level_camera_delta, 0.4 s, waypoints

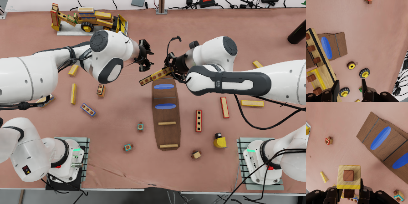R 45 797 421, -54 82 18, 49 48 -73, 32. L -27 766 471, 43 84 33, 2 -38 93, 45. Camera 1057, -2 95 31, 100 3 0

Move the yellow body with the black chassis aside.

R505498451521444482468 L501502500500500500500
